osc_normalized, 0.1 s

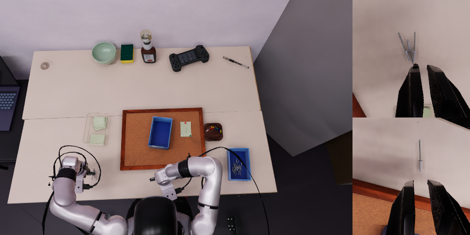R 182 -8 59, 0 0 -100, -34 94 -1, 15. L 225 329 60, -1 2 -100, 7 100 2, 8. Camera 67 -46 1130, 35 -2 -94, -3 -100 1

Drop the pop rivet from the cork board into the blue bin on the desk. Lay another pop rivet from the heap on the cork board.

[0.000, 0.000, 0.000, 0.000, 0.000, 0.000, 0.61, -0.055, -0.019, -0.041, -0.010, 0.007, 0.079, 0.81]
